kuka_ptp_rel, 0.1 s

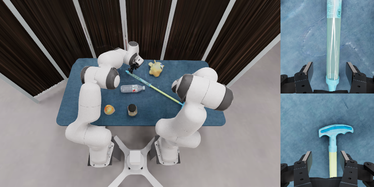R joints -23 3 -3 -156 3 159 54, 360 -425 78, 0 2 -100, -80 61 1, 46. L joints -13 43 -10 -88 10 131 54, 665 4 88, 1 1 -100, -81 59 0, 53. Camera -193 -18 1162, 49 -3 -87, -2 -100 2

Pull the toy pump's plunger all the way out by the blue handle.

R: PTP_REL {A1 -0.32, A2 -0.10, A3 0.33, A4 0.02, A5 0.13, A6 0.04, A7 -0.10}
R: GRIP(46.3)
L: PTP_REL {A1 0.07, A2 0.03, A3 -0.04, A4 0.12, A5 -0.15, A6 -0.09, A7 0.09}
L: GRIP(53.0)
